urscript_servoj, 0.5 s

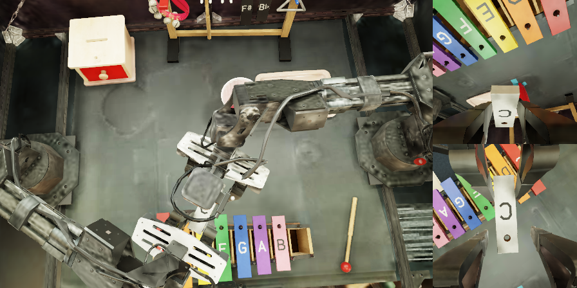R joints 3 13 -18 25 76 -58, -115 17 265, -44 27 -86, 51 86 1, 52. L joints -35 18 -22 29 95 87, -164 43 245, 43 -25 -87, 50 87 0, 27. Camera -201 6 854, 28 0 -96, -6 -100 -1
servoj([0.0563, 0.2267, -0.3172, 0.4449, 1.3326, -1.0169]) # right
rq_move(33) # right
servoj([-0.6174, 0.3165, -0.3838, 0.5114, 1.6641, 1.5156]) # left
rq_move(139) # left

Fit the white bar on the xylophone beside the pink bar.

servoj([0.0736, 0.2525, -0.2998, 0.4416, 1.3074, -1.0145]) # right
rq_move(38) # right
rq_move(255) # left
